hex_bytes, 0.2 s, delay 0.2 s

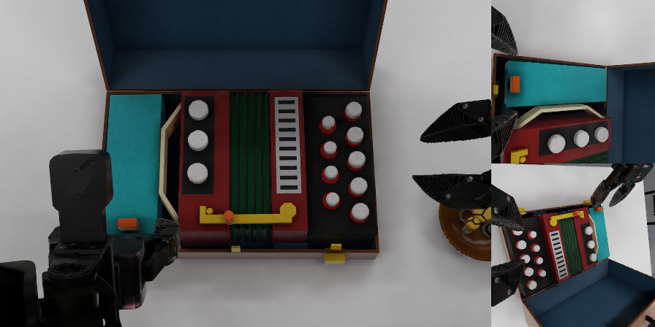R 168 664 259, -66 71 22, 26 -6 96, 37. L -145 792 230, -1 82 57, 100 0 2, 71. Camera 861, -1 93 36, 100 1 0

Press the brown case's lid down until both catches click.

8D38A782F7F47DF7999838367A976F7C67CE86A406
